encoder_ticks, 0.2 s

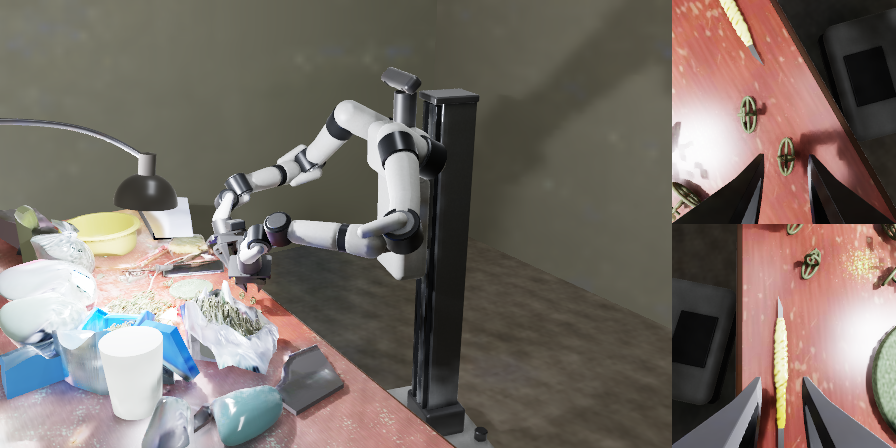R joints -25 44 -32 -111 -4 19 -77, 487 -60 39, -12 60 -79, 98 21 1, 25. L joints -28 51 -36 -116 -8 19 -78, 470 92 42, -13 -45 -88, -96 28 -1, 28. Torso joints 520. Base. Camera 781 1749 824, -29 -89 -34, -95 31 0
1768,2549,1685,789,2007,2261,1178,25,1730,2625,1642,732,1961,2266,1159,28,520,0,0,2048

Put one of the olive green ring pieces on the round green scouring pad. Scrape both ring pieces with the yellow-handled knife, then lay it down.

1770,2541,1673,796,2000,2261,1187,26,1739,2615,1638,749,1949,2255,1165,28,520,0,0,2048
